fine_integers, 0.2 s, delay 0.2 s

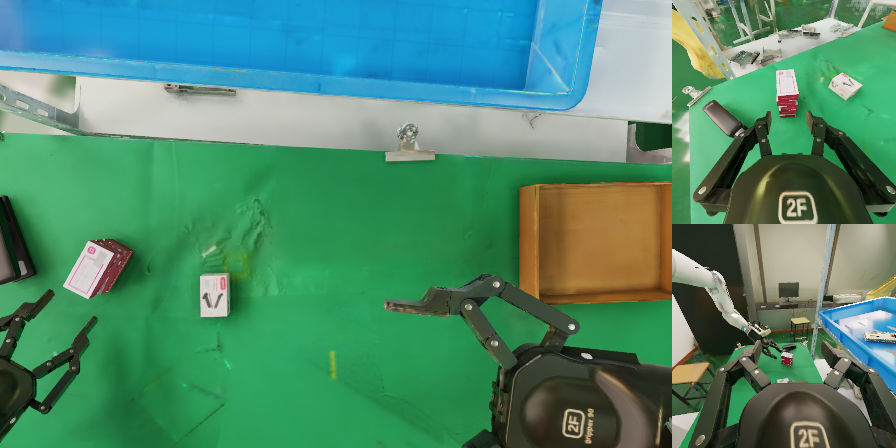R 361 -54 397, 16 98 -11, 99 -16 -2, 97. L 353 289 56, 69 -47 -55, -56 -83 0, 60. Camera 467 -11 679, -1 -9 -100, -2 -100 9
36149,-5408,39664,-14241,-11876,-12516,9680,35291,28870,5578,24363,-7452,13104,6033

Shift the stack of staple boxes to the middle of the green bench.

36149,-5408,39664,-14241,-11876,-12516,9680,35318,29062,4689,24472,-6678,13655,6034
